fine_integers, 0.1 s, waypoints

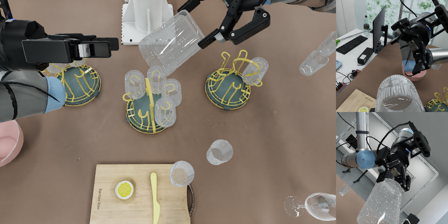R 595 -65 540, 1 100 0, 73 -1 69, 88. L 562 61 548, 26 -75 -60, -91 -40 11, 67. Camera 834 -16 815, -40 9 -91, 7 100 7
59471,-6526,53961,-7679,-17432,-17468,8760,56235,6098,54842,20405,-12564,9251,6692

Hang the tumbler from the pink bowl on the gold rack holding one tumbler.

59463,-6520,53911,-7718,-17348,-17367,8760,56002,6503,53880,20221,-12562,9269,2637
